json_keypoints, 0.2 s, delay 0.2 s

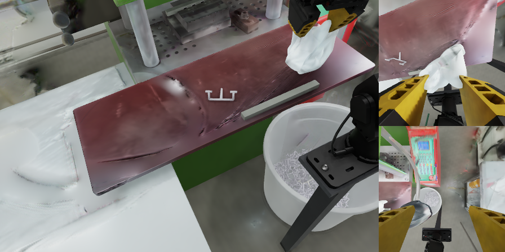R 272 -241 389, 49 2 -87, 1 -100 -1, 94. L 201 174 199, 13 1 -99, -23 -97 -4, 48. Camera -112 535 520, 57 -16 -81, -41 -90 -11
{"right": {"points": [213.7, -243.1, 494.0, 271.5, -184.2, 390.0, 273.1, -298.0, 388.6]}, "left": {"points": [186.4, 173.0, 318.4, 193.5, 141.2, 198.0, 209.4, 207.7, 200.8]}}

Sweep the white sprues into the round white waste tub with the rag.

{"right": {"points": [213.6, -243.1, 494.2, 271.4, -184.1, 390.1, 273.1, -298.1, 388.8]}, "left": {"points": [173.4, 299.0, 322.9, 190.8, 293.6, 203.5, 195.5, 319.7, 206.0]}}
